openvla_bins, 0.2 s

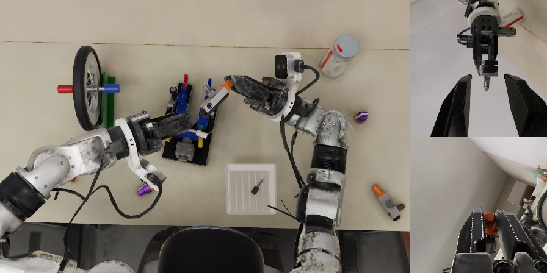R 44 -91 751, -84 -35 -42, -38 -16 91, 12. L -28 -27 728, 88 -33 33, -39 -12 91, 28. Camera 938, 0 -25 -97

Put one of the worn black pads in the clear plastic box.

128 128 128 128 128 128 0 132 127 130 128 129 125 92
